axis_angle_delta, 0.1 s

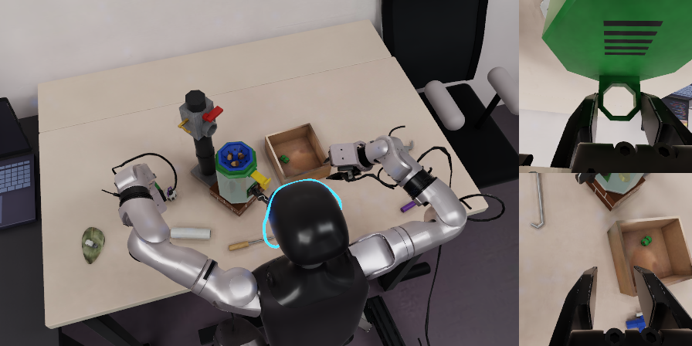R 271 -171 143, 33 58 -74, 94 -14 30, 32. L 385 295 122, 51 20 -84, -34 94 1, 38. Camera -237 159 1067, 50 -15 -85, -29 -96 0

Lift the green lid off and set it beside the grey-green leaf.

right position: 2.4 6.4 2.6; rotation: 0.96 0.25 0.10 19.4; gripper: 3.4
left position: 2.0 4.9 -3.0; rotation: 0.24 -0.95 0.22 10.1; gripper: 0.0
